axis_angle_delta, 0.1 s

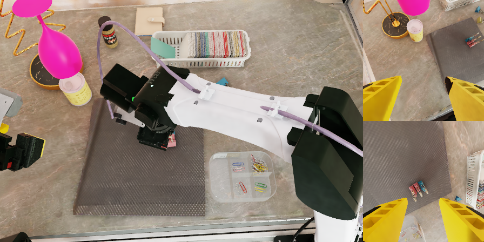R 278 25 99, 33 2 -94, 89 -34 31, 57. L 235 304 166, 52 -25 -82, -42 -91 1, 80. Camera -21 -11 703, 45 -1 -89, -5 -100 -1

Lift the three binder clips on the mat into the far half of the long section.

right position: -0.1 -1.2 -0.4; rotation: -0.17 0.60 0.78 26.2; gripper: 5.6
left position: 0.0 0.0 0.0; rotation: -0.57 0.76 -0.31 0.1; gripper: 8.0
